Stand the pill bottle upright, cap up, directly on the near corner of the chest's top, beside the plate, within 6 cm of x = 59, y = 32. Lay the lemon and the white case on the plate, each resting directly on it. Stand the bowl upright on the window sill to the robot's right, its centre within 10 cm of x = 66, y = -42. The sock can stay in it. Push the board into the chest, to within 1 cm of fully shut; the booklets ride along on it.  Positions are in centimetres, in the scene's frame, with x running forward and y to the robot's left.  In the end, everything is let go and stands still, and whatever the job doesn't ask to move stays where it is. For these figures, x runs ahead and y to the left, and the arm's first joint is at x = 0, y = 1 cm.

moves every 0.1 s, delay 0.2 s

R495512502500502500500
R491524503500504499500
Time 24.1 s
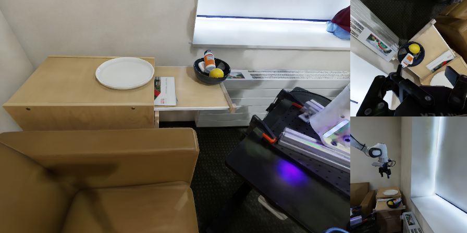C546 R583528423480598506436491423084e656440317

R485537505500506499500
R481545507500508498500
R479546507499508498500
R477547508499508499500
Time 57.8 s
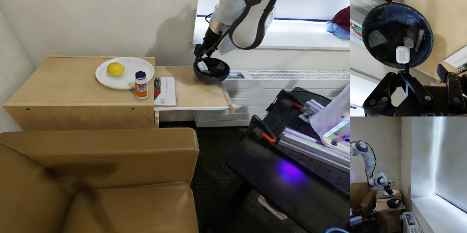C546 R537595437484591539419510443057e583452358

R519508520496497497500
R514512516497497497500
R508514512497497497500
R503517507497497496500
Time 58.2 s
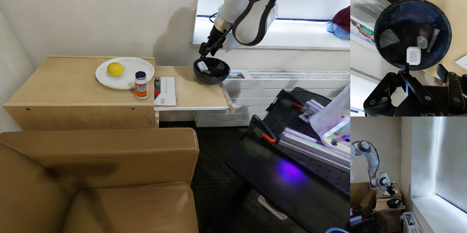C546 R543597445484592537419510442057e587452367

R500518504497497496500
R500516504497497496500
R501515504498498497500
R502514505498498497500
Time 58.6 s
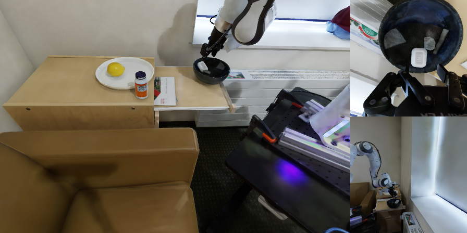C546 R544600448486593535420510441057e588454371

R503513505498498497500
R502513504498498497500
R502510502498498497500
R501507500499498498500
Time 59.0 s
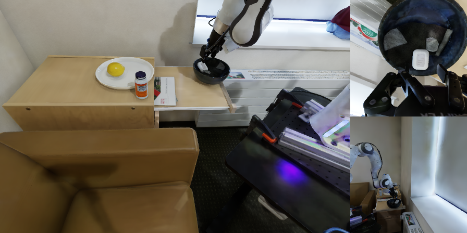C546 R545603449487593533420510441057e587456374

R501505499499498498500
R501504498499498498500
R501504498499498498500
R501504498499498498500
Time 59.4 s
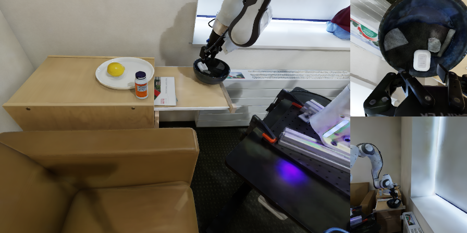C546 R545604450487593533420510441057e587457375

R501504498
R500503499
hold
hold
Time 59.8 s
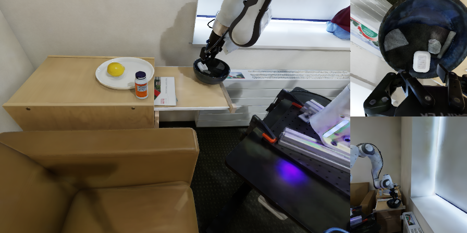C546 R545605450488594532422511438057e587457376

hold
hold
hold
hold
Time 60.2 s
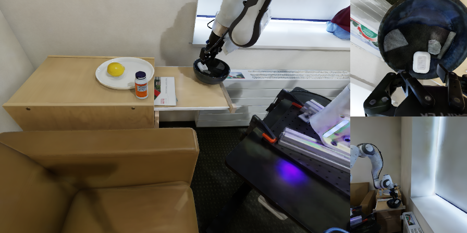C546 R545605450488594532422511439057e587457376

hold
R498508502
R496517505500502500500
R494526508
R493532511500503500500
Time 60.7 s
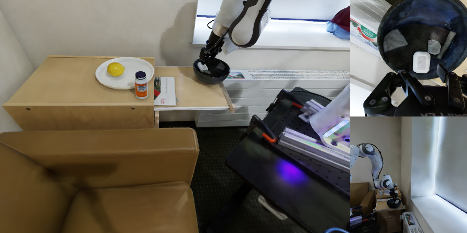C546 R545606450488594532421511439057e586458376

R492532512
R493530513
R494521511
R495513509502501503500
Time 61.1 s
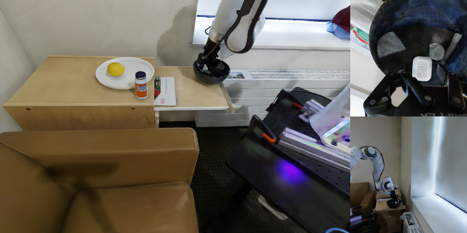C546 R544614451491595531420512441057e583464379

R495506507502501503500
R496502505502501503500
R496500504501501503500
R497500503501501503500
